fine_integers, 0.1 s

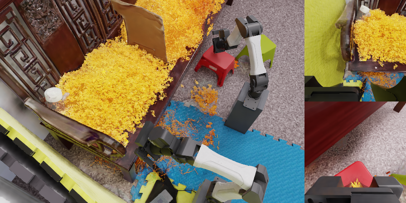R 319 -662 181, 45 -51 -73, -74 -67 1, 20. L 337 316 569, 75 2 -66, 2 -100 0, 73. Camera 149 631 1592, 23 -45 -86, -89 -46 0
31883,-66162,18146,24479,-10769,9510,1995,33704,31591,56950,-28556,-302,-12889,7316

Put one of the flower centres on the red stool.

32175,-66623,18339,24405,-10743,9636,1557,33703,31589,56941,-28566,-298,-12869,7316
